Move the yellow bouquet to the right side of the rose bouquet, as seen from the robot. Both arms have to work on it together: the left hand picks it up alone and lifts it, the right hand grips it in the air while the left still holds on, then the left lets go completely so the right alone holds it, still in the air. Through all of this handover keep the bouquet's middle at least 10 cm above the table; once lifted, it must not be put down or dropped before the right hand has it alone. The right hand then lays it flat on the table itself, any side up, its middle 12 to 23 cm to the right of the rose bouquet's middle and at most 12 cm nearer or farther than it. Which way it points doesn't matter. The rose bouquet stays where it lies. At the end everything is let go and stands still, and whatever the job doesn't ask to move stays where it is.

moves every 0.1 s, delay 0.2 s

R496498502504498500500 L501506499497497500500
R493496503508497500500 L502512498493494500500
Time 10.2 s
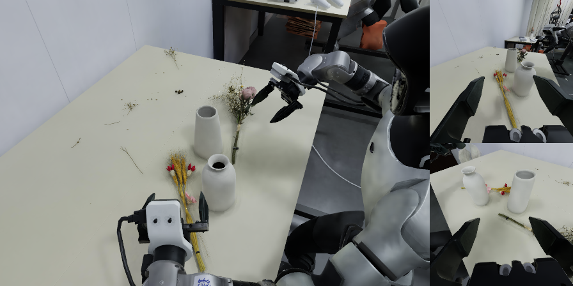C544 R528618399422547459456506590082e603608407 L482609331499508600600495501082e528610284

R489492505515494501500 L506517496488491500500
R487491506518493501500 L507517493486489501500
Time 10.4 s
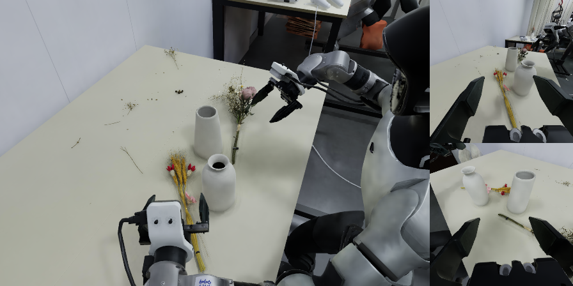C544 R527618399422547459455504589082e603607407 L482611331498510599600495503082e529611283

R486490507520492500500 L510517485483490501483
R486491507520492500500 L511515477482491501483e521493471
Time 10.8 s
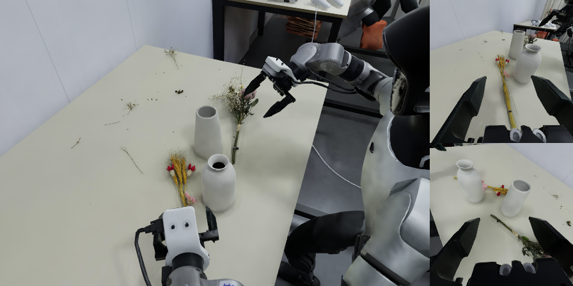C544 R522614401425554463448485584082e598601410 L485619327486529595599495516071e536613276

R493495506513496499500 L509502479490496500492
R493494506514495499500 L508505480489496500486
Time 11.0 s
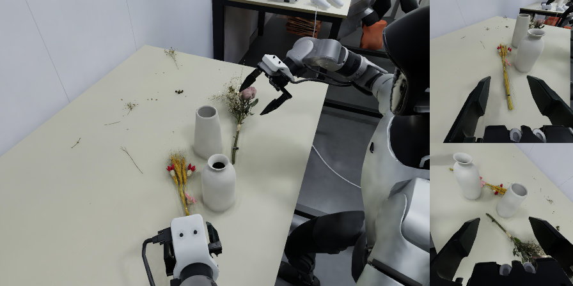C544 R521612402426557465445477580082e596599411 L487621322483539591598497520061e539611272

R492492507516494500500 L510511477486496499487
R492490508516495501500 L508523482486496498488
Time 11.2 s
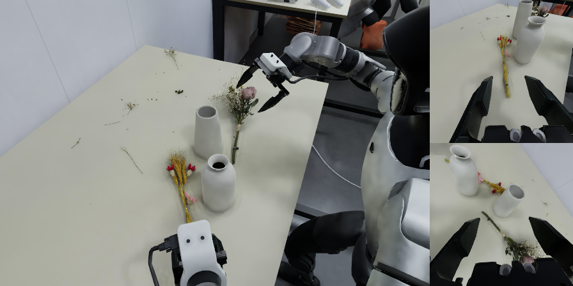C544 R519611403427560468442469575082e594596412 L489623317481547586597498523053e542609268

R495494507511497500500 L502525494490496500495
R497496505508498500500 L499525502494497501500
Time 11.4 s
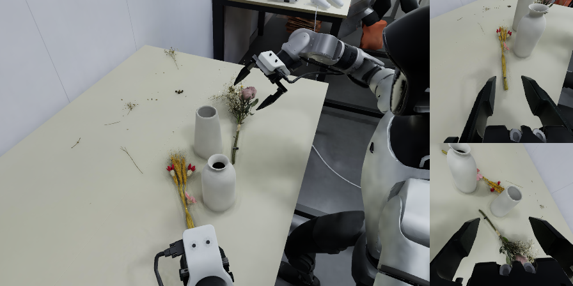C544 R517609403428563471438461569082e592594413 L492626313481555581597498525040e544608266

R498495505506498500500 L500524502494498500500
R499496504504499500500 L499515500496498500500
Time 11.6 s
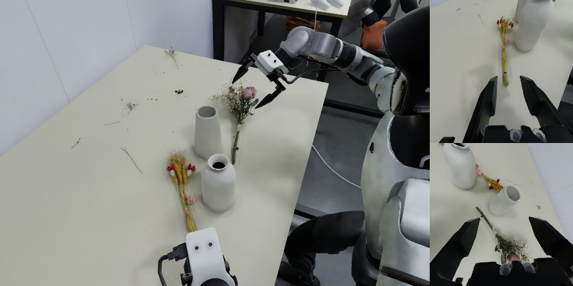C544 R517608404429565474437458565082e591592413 L492631313479559578596499527037e545608265

R499496503 L498512501
R499497503 L497509502
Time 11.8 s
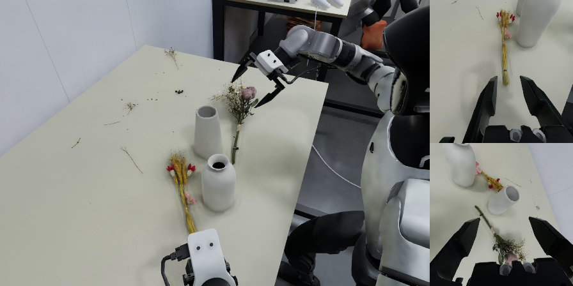C544 R516608404430566474436456563082e591592413 L492635313479562576596499527037e546610266

R499497502 L497510502
R499497502 L496509501
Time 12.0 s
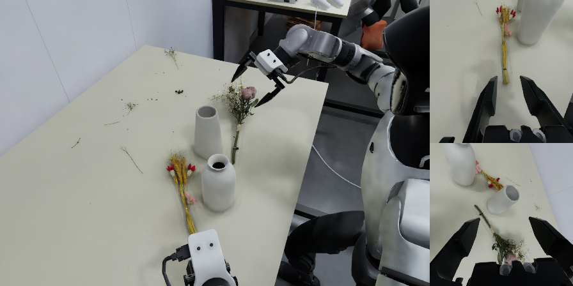C544 R516608404430567475435456562082e590592413 L492637314479562575596499528037e546610266

R499497502 L496508501
R499497502 L496507501
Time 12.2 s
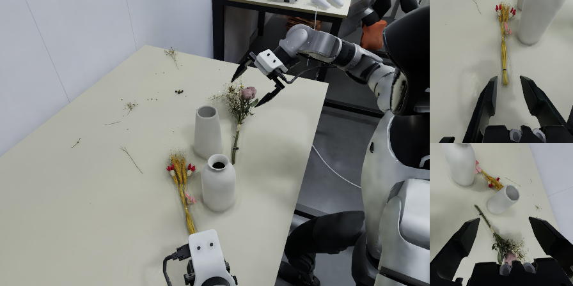C544 R516608405430567475435456562082e590592413 L492638315479562575596499527037e546611267

R499496502 L496507501
R499496502 L497505500
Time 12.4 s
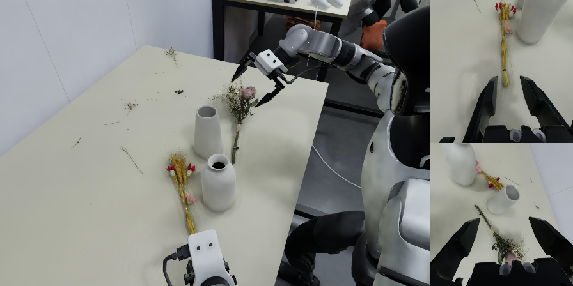C544 R516608405430567475435456562082e590592413 L492640315479562575596499527037e545612267

R499497502 L497503499
R499497502 L498501498
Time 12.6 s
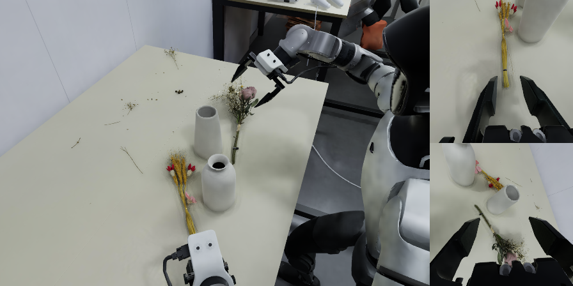C544 R516608405430567475435456562082e590592413 L492641316479563575596499528037e545612268

R499497502 L498500498
R499497502 L498499498
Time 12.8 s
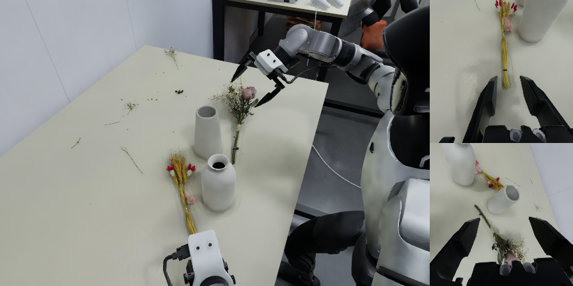C544 R516608405430567475435456562082e590592413 L492641316479563575596499527037e545613268

R499497502 L498499498
R499497502 L498499498
R499497502 L498499498
R500498502 L498499498
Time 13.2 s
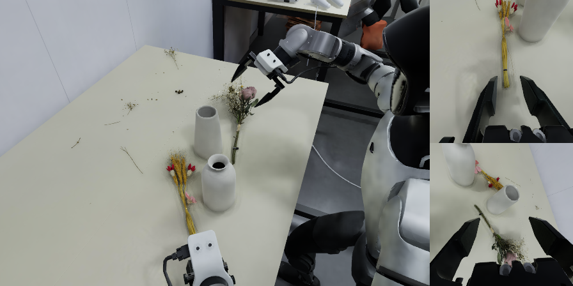C544 R516608405430567475436455562082e590591413 L492642316479563575596499528037e545613268

L498499498
L498499498
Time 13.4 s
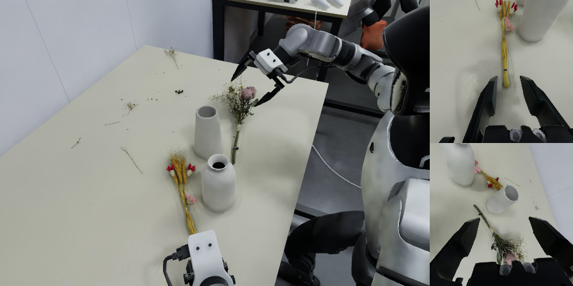C544 R516607405430567475436455562082e590591413 L492642316479563575596499528037e545613268

L498499498
hold
